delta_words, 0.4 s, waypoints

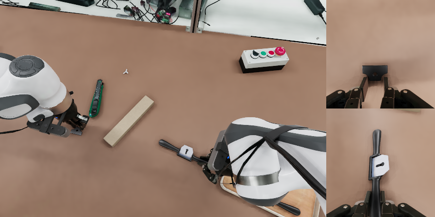R 135 756 184, -51 82 25, 44 0 90, 19. L -319 758 320, 0 100 -1, -97 0 26, 31. Camera 771, 0 89 46, 100 0 0

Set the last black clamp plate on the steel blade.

R right 0 close 19 L right 1 up 2 tipaway 0 close 31
